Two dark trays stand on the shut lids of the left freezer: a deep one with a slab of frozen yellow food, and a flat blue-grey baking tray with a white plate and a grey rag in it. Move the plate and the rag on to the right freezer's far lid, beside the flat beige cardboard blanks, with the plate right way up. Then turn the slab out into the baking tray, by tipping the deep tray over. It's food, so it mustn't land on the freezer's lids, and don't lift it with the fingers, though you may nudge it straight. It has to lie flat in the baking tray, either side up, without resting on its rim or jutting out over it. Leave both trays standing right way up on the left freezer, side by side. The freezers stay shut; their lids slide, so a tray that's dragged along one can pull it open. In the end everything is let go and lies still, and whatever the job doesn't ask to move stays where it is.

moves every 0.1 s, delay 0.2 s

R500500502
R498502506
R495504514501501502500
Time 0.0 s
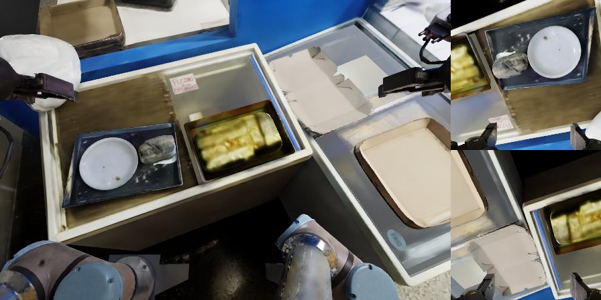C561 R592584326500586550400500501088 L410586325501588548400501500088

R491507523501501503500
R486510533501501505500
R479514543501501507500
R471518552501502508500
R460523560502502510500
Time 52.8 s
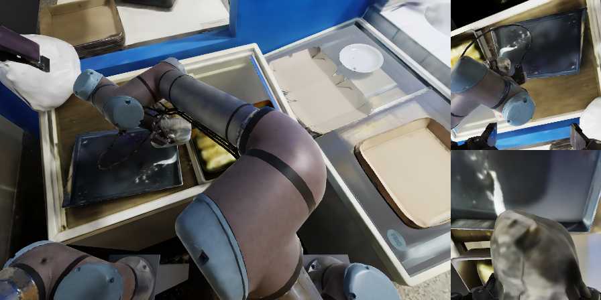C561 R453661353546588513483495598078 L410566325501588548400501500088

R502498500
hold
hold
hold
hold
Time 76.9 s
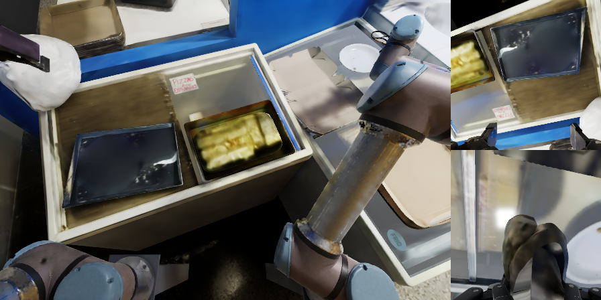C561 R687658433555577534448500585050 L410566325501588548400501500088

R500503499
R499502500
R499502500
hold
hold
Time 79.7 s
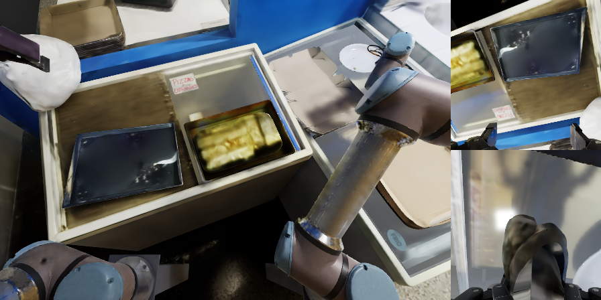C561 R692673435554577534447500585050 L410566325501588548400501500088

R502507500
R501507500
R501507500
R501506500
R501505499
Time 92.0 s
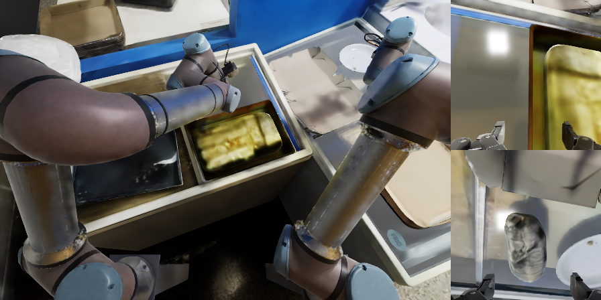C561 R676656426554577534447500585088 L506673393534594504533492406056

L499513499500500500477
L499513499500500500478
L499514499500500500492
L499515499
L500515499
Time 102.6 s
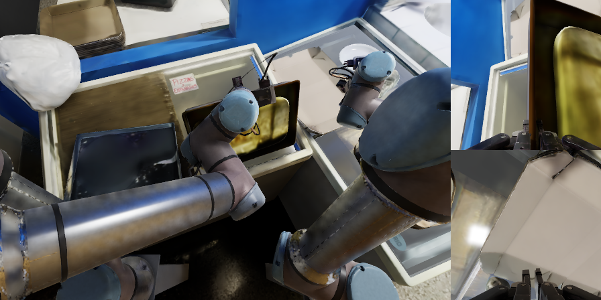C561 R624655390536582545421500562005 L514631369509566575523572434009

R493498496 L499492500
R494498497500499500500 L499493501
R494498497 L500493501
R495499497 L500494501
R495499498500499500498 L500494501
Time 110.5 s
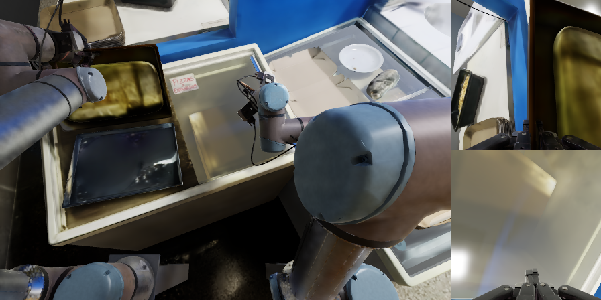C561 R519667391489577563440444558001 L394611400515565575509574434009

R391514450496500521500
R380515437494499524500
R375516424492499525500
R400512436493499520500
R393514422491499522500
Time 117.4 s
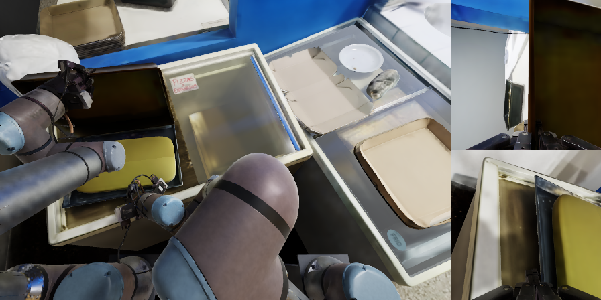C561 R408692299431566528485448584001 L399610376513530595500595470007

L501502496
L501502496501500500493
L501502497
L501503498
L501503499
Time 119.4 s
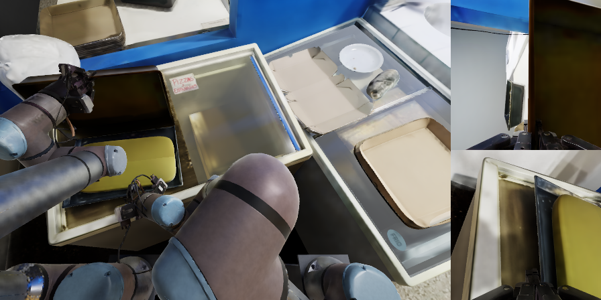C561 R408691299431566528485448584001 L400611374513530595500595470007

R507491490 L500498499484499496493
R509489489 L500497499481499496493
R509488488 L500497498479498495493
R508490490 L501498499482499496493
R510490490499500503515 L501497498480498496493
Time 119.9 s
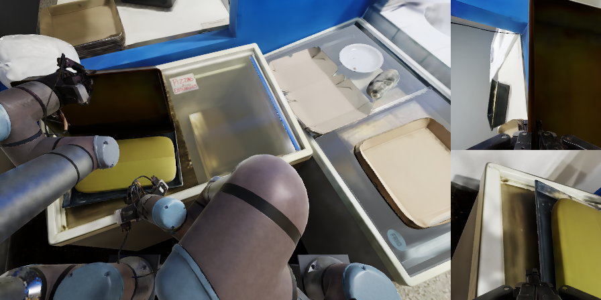C561 R410688296431566528485448584001 L400611374513545588504589454007

R512490491498500504515 L501497498479498496493
R511492493498500505515 L500497498482499496493
R513492495497500506536 L500497498482499496493
R513493496497500507529 L500497498482499496493
R514493497497500508521 L500498498483499496493
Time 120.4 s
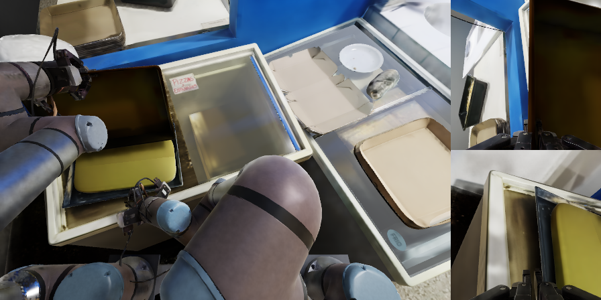C561 R413685294428564527487449585016 L400610374514562577508577437007

R511495498498500506521 L501498499486499497493
R511495498498500506535 L501498499487499497493
R510496498498500506522 L501498499487499497493
R510497498498500506522 L500498499487499497493
R510498498497500506521 L500499499488499497493
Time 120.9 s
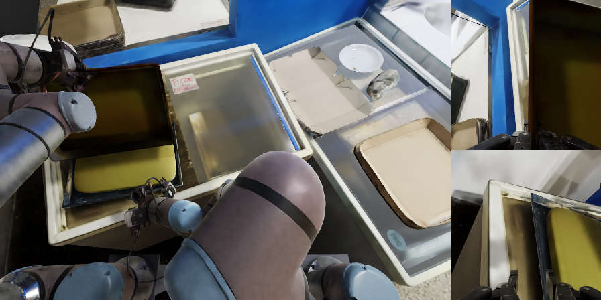C561 R416683293424559526490450586037 L400610373516573567511566426007

R510498498498500505514 L500499499489499498493
R509499498498500504521 L500499499490499498493
R508499498498500504520 L500499500490499498493
R508499498498500504520 L500500500491499498493
R507499499498500503521 L501500500492499498493
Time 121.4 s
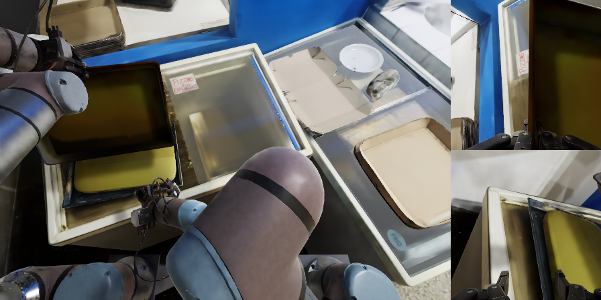C561 R419681292421555525493451587058 L400609373517580558513556418007

R506500499498500503514 L501500500493499498493
R506500499498500503500 L501500500493499499493
R505500499 L500500500494500499493
R505500499 L500500500494500499493
R505500499499500502500 L500500500495500499493
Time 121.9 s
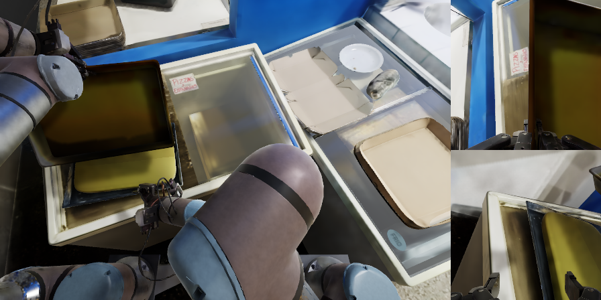C561 R421680292419553524495452588078 L400609373518584551515549414007

R504501499 L500500500495500499493
R504501499499500502510 L501500500494500499493
R504501499499500502510 L501500500493499498493
R504501499499500502510 L501499499492499498493
R504501499499500502510 L500499499491499498493
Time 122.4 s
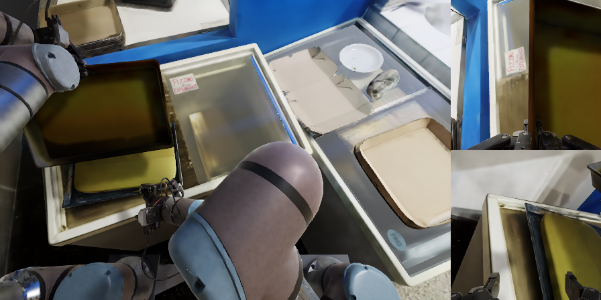C561 R422680292417551524496453588078 L400609373519586547516544412007

R504501499499500502505 L500499499490499498493
R504501499 L500499499490499498493
R504501499 L500499500489499498493
R503502500 L501499500488499497493
R502502500 L501500500491499498493
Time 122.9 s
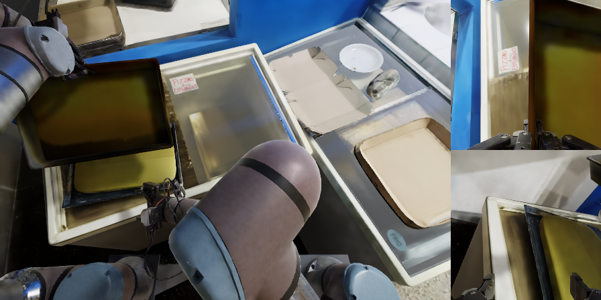C561 R423679292416549523497453588088 L400609373520590538517535408007

R501502500 L501500500494500498493
R501502500 L500500500496500499493
R501502500
R501502500
hold
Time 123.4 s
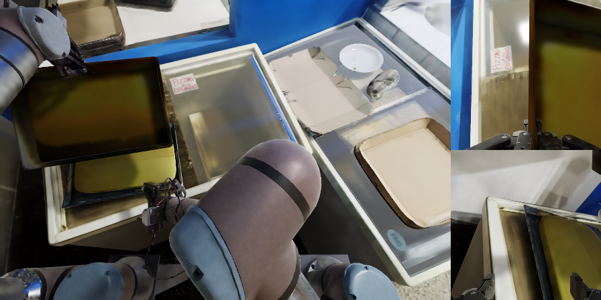C561 R423679292416549523497454589088 L400609373522592532518528406007

hold
hold
L507505505
L526517519498499498493
L556535539495497495493
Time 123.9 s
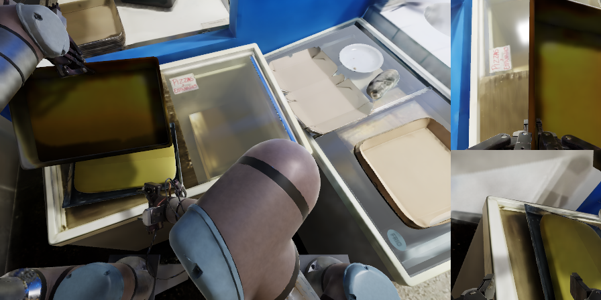C561 R423680292416550523497454589088 L400609373522593531518527405007

L593558558492496492493
L583551550493496493493
L613570556490496492493
L588554540492497494493
L620574542489496493493
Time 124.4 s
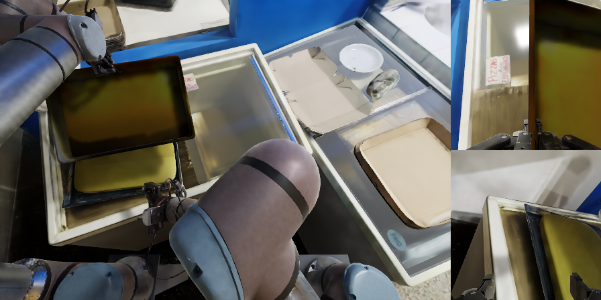C561 R423680292416550523497454589088 L423623387527593525523519405007

L594558530492497495493
L627580528489495495493
L599563519491496496493
L628582513488495496493
L598563507491497497493
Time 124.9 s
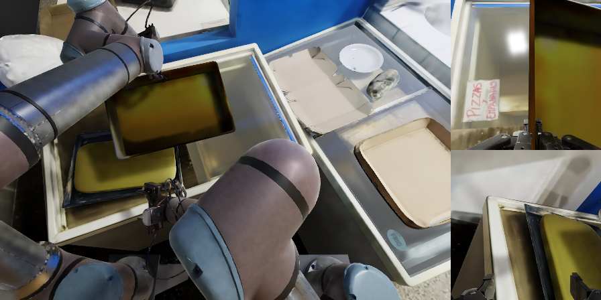C561 R423680292416550523497454589088 L455644397532593516528507404007

L620579499489496497493
L591560496492497498493
L603570488490496498493
L600570483491496498493
L587562482492497499493
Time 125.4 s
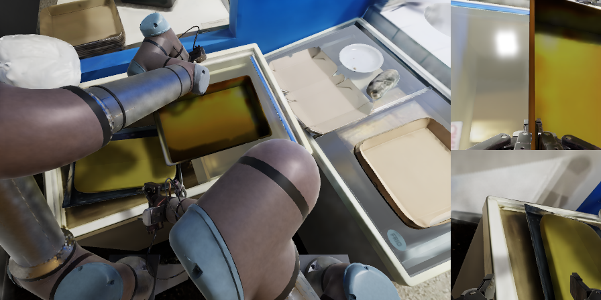C561 R423680292416550523497454589088 L486665397534594508531496405007

L563545485494498499493
L539528490496499499493
L521515494
L511507497
L506503499
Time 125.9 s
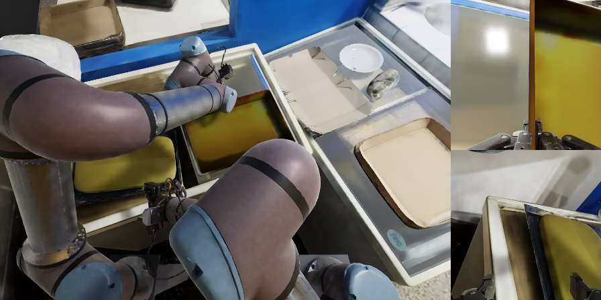C561 R423680292416550523497454589088 L504677394534594503533490406007

L503501499
L502500500
hold
hold
hold
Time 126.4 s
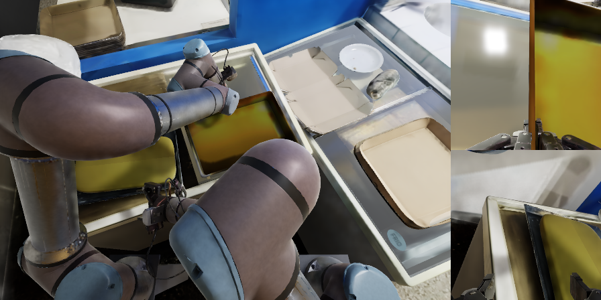C561 R423680292416550523497454589088 L505678393535594502533490406007

hold
L499501500
L499503500
L499507500
L499510500501500501493
L499511499
L499511500
L500511499
L500511499
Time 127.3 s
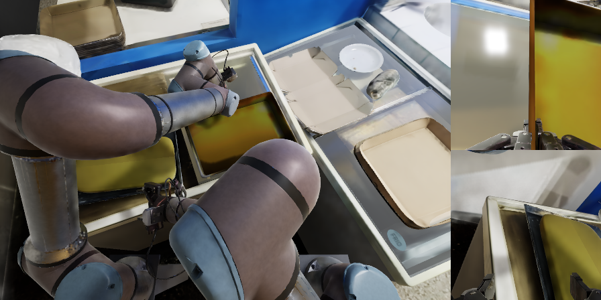C561 R423680292416550523497454589088 L505680393535594503533491406007

L500509499
L500509499
L500508499
L500508500
L500508500
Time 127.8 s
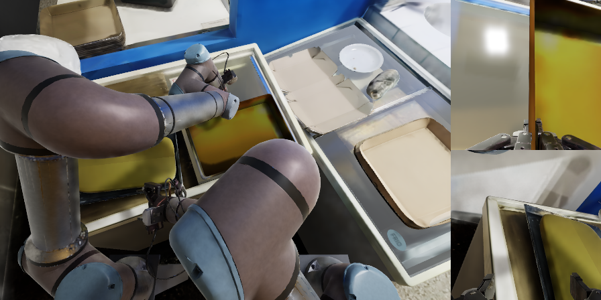C561 R423680292416550523497454589088 L505683393534594503533491406007

L499508500
L499507500
L499507499
L499506499
L499506499
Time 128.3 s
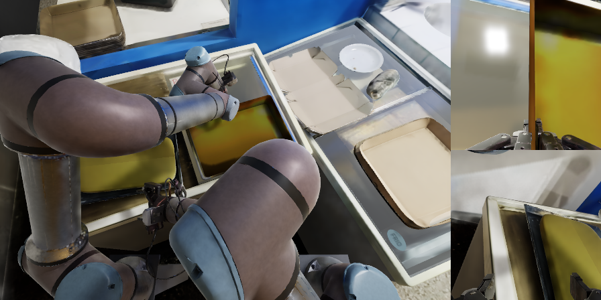C561 R423680292416550523497454589088 L505685393534594503533491406007

L500505500
L500505500
L500505500501500500493
L500505500
L499505499
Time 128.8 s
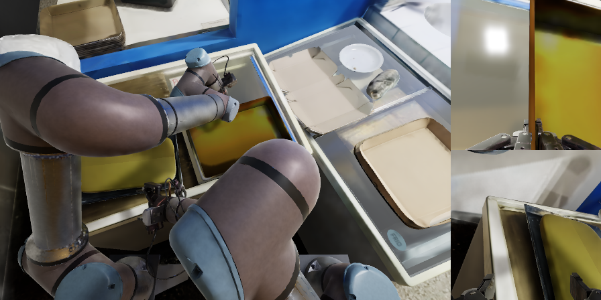C561 R423680292416550523497454589088 L505686393534594503533491406007

L499505499
L499505499
L500505499
L500504500
L500503500
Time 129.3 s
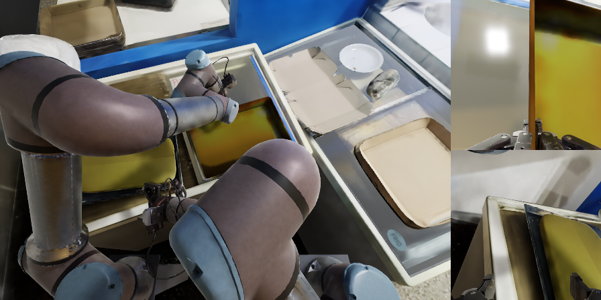C561 R423680292416550523497454589088 L505687393535594504533492406007

L500502500
L500502500500500501519
L500501500500500501519
L500501500500500501519
L500501500500500500519
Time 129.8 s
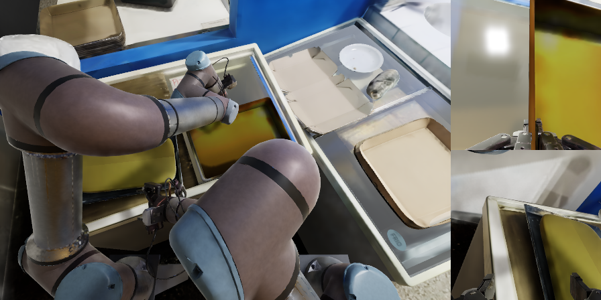C561 R423680292416550523497454589088 L505688393534594504533492406007

L499501499500500500507
hold
hold
hold
hold
hold
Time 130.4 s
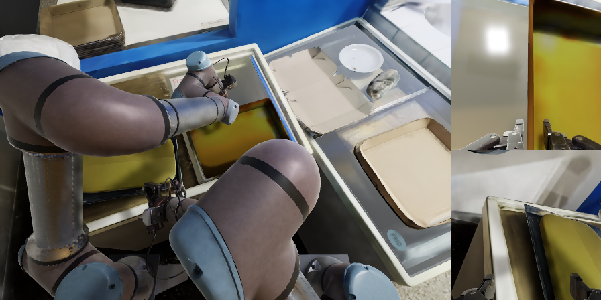C561 R423680292416550523497454589088 L505688393534594504533492406026

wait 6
L500496501
L500493501
L500488501
L500483502
L500485501
L500482502
L500481502
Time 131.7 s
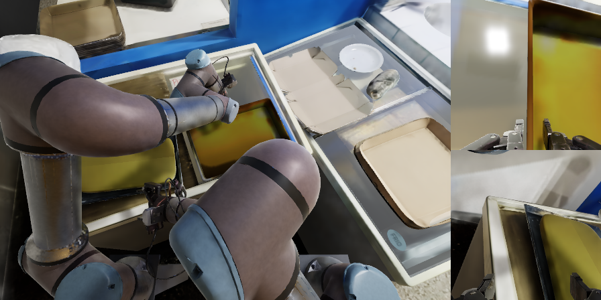C561 R423680292416550523497454589088 L505685393534594504533492406026

L500484502
L500482502
L500480501
L500484501
L500482501500500500513
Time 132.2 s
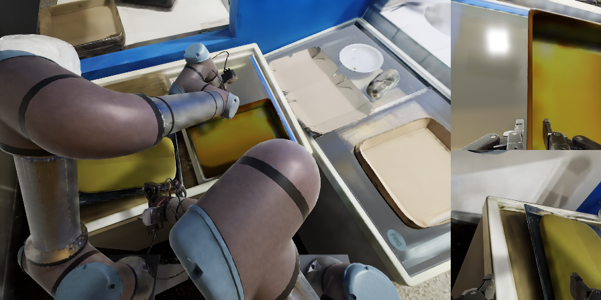C561 R423680292416550523497454589088 L505680394534594504533492406026

L500481501500500500513
L500484501500500500513
L500482502500500500527
L500480502500500500515
L500483502500500500514
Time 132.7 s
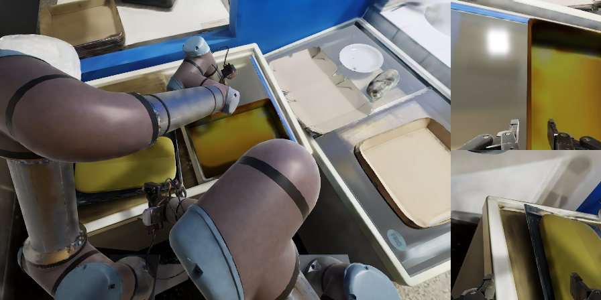C561 R423680292416550523497454589088 L505675394534594504533492406039

L500481501500500500528
L499480501500500500515
L499484501500500500514
L499482501500500500528
L500481502500500500515
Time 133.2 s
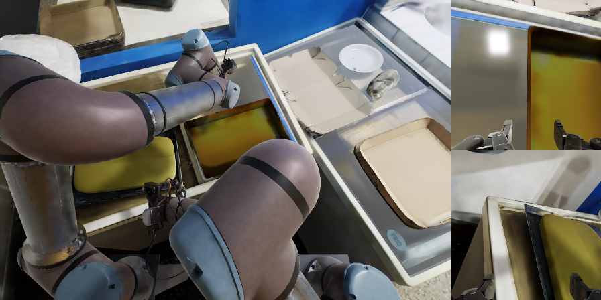C561 R423680292416550523497454589088 L505669395534594504533492406067

L500484501500500500514
L500485501500500500520
L500487501500500500507
L500490501500500500507
L500493501500500500506
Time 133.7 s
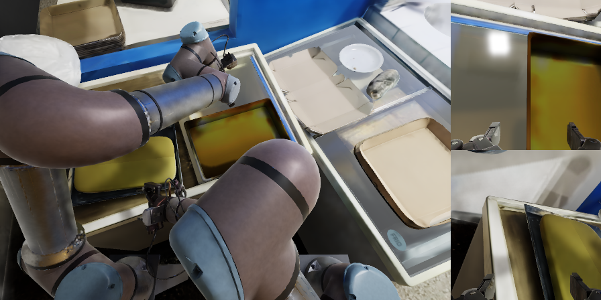C561 R423680292416550523497454589088 L505665395534594504533492406082

L500496501
L500498500
hold
hold
hold
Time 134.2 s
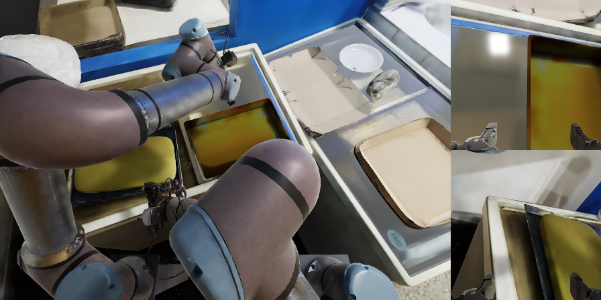C561 R423680292416550523497454589088 L504663395534594504533492406088

hold
hold
hold
hold
hold
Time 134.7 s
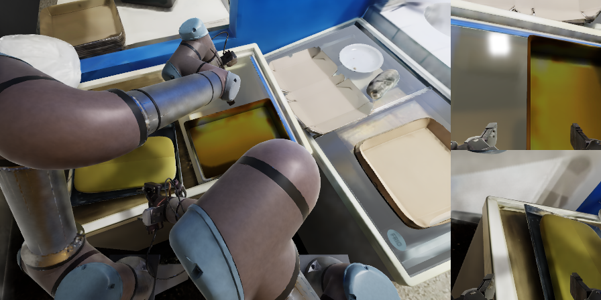C561 R423680292416550523497454589088 L504663395534594504533492406088

hold
hold
hold
hold
hold
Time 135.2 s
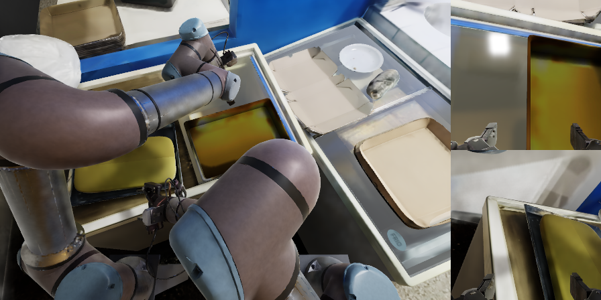C561 R423680292416550523497454589088 L504663395534594504533492406088

done
